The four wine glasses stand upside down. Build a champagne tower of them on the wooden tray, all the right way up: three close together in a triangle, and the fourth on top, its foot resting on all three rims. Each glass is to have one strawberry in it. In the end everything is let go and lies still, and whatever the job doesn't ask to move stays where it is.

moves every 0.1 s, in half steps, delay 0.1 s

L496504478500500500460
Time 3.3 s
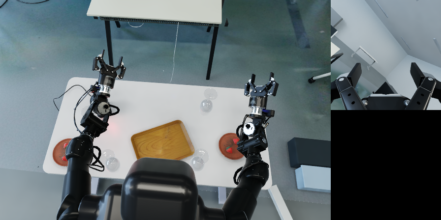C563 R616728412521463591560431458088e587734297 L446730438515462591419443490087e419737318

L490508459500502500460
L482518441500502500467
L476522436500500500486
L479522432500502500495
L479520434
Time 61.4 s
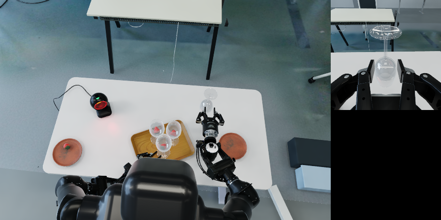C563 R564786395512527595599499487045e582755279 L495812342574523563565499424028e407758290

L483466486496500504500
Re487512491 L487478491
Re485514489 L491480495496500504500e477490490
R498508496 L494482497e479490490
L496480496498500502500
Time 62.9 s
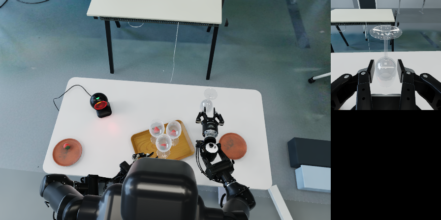C563 R564786395512527595599500487045e579758277 L491801338573532561564498424028e396750290

hold
hold
hold
L476498502496494502534
L452498505494488505534
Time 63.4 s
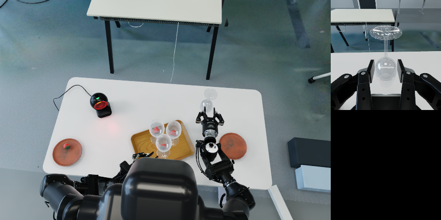C563 R564786395512527595599500487045e578758277 L490801339572532561565498424034e396750289

L434502505493484507522
L428504503489482509506
L426502503489482509500
L426500503491482507500e462476460
L424502504489482507500e463476455
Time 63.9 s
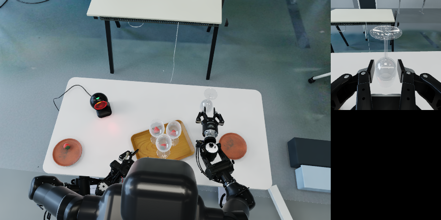C563 R564786395512527595599500487045e578758276 L474800341560541568576497435062e388744286

Re491508495 L425506497487482507500
Re491508493 L426502499489482507500
R498504498 L426500501489482507500
L426502501487482507500e475470466
L426500503487482507500e476472464
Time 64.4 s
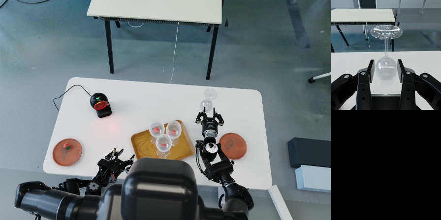C563 R564786395512527595599500487045e577759276 L456800342546551573586496448062e381737279

L425504497484480506500
L427504497487480507500
R502510520 L426500501487480507500
R504520540 L428500503486480505500
R506518556 L426498505487480507500e486468479
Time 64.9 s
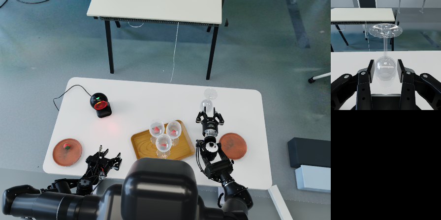C563 R565788397512528595599500487045e576759278 L437801342530562572594495466062e376728274

R504518564 L426500503487480507500e488470479
R504510558 L427504497484480504500
R499500550 L428502499484480504500
R499494546 L428498505488478503500
R500492544 L430498507488478503500
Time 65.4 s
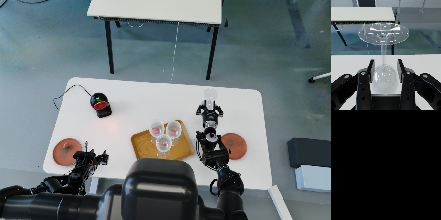C563 R566793410513528595599499487045e568754290 L419801343514572568599495485062e373720272

R499492526502500502460 L426500507488478503500
R495492511502500502460 L425498509490478503500
R496498502500500500467 L426500507490478501500
R498498502500500500487 L426500507492476501500
R498498502500500500490e509492505 L425500509492476501500
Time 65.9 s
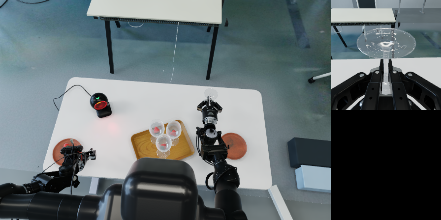C563 R566792415513527595599500487010e565750296 L399802344499580560599495509062e372712272

R498498502500500500490e511492505 L427500509492476501500
R502496502500500498490 L427500509492476501500
R504498500 L431502509492476499500
L456500506496486498500
R502488500 L465502508498490500500
